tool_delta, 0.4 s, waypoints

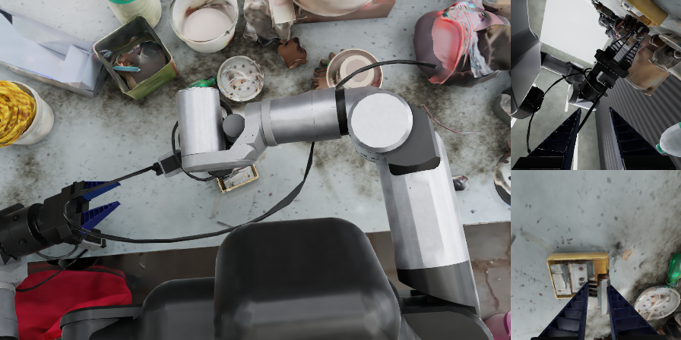R -77 957 188, -4 100 6, -40 -7 92, 27. L -259 851 83, 93 -19 31, -18 51 84, 44. Camera 1024, 0 99 15, 100 0 0

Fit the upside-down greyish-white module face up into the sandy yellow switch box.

R500499511500500500473 L500500500500500500501
